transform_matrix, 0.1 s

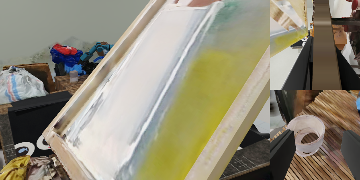R 647 -858 792, 63 -36 -69, -59 -79 -14, 46. L 13 325 734, 79 61 0, 0 0 -100, 6. Camera 940 1679 1394, -32 -88 -34, -94 34 0
right matrix: 0.496 -0.593 0.634 0.647 -0.494 -0.793 -0.356 -0.858 0.714 -0.137 -0.687 0.792; gripper: 0.046
left matrix: 0.615 0.001 0.789 0.013 -0.789 -0.004 0.615 0.325 0.004 -1.000 -0.002 0.734; gripper: 0.006

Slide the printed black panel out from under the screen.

right matrix: 0.502 -0.588 0.634 0.648 -0.493 -0.797 -0.349 -0.856 0.711 -0.137 -0.690 0.791; gripper: 0.047
left matrix: 0.619 0.001 0.785 0.014 -0.785 -0.004 0.619 0.323 0.004 -1.000 -0.002 0.734; gripper: 0.000
